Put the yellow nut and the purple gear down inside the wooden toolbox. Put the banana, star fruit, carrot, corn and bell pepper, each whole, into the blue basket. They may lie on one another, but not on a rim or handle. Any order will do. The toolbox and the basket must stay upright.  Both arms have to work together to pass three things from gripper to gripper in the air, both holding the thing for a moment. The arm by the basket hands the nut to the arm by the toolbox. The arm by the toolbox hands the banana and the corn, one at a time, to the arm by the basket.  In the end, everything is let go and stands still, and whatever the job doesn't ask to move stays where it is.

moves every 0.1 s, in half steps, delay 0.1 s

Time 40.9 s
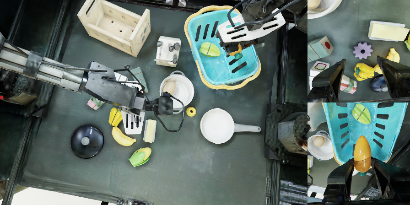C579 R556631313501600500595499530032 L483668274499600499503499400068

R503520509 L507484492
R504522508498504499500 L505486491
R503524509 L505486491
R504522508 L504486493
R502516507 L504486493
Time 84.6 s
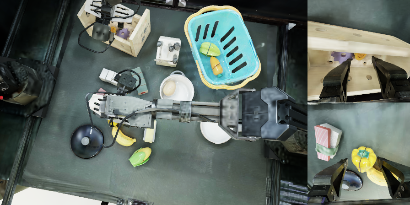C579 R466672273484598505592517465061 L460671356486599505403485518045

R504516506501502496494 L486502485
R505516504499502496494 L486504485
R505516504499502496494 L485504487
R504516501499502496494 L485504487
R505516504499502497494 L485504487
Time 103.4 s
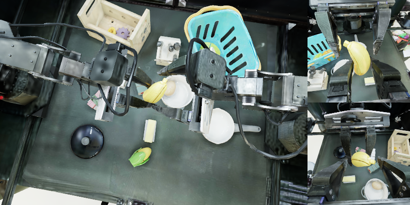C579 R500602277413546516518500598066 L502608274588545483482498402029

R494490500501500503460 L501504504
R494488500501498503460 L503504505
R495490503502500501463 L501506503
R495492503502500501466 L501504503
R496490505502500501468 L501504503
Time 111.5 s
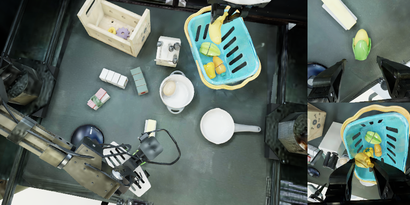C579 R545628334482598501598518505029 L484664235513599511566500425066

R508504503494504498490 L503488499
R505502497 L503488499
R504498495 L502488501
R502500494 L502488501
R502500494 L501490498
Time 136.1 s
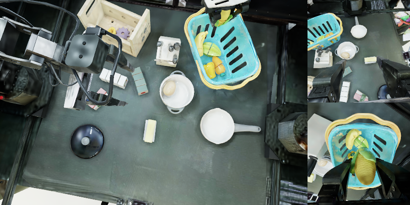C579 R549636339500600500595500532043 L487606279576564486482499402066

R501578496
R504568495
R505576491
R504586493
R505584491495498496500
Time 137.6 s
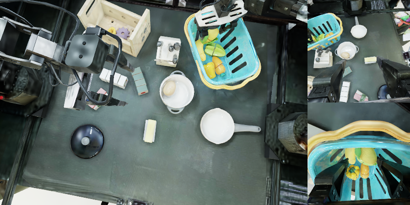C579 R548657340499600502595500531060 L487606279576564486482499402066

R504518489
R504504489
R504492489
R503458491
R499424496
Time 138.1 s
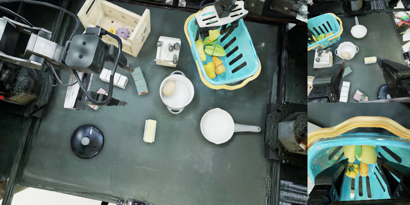C579 R549656338501600499595499531060 L487606279576564486482499402066

R496398499
R496390499
R499412497502498501508
R499436497502498501508
R499464497502498501505
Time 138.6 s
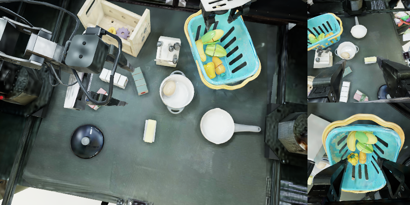C579 R549638338501600499595499532067 L487606279576564486482499402066

R498482499
R498490499
R498492499
R498492499
R498494499
R499494497
R498494499
R498494499
R498494499
R498494499
R499496497
R499496497
R499496497
R499496497
R499496497
hold
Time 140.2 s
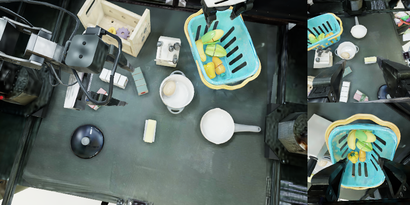C579 R549635338501600499595499532067 L487606279576564486482499402066

hold
hold
hold
hold
hold
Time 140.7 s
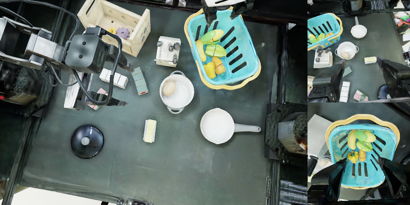C579 R549635338501600500595499532067 L487606279576564486482499402066

hold
hold
hold
hold
hold
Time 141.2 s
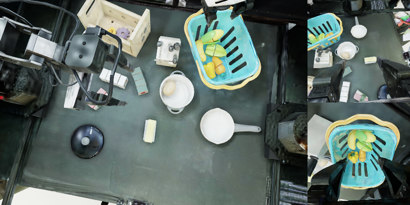C579 R549635338501600500595499532067 L487606279576564486482499402066

hold
hold
hold
hold
hold
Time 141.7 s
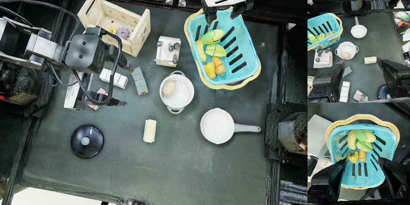C579 R549635338501600500595499532067 L487606279576564486482499402066

done
